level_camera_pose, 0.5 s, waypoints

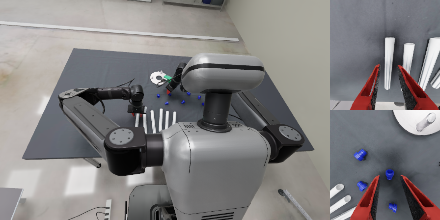R 141 804 646, -15 98 11, 62 0 78, 43. L -72 809 432, -2 100 -1, 100 2 -1, 36. Camera 850, 11 85 51, 99 -13 0
R535701412485598511562500578043 L482702358498600499600502499036

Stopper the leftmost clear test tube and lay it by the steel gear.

R535707413484598513563500577043 L482707358498600499600502499035
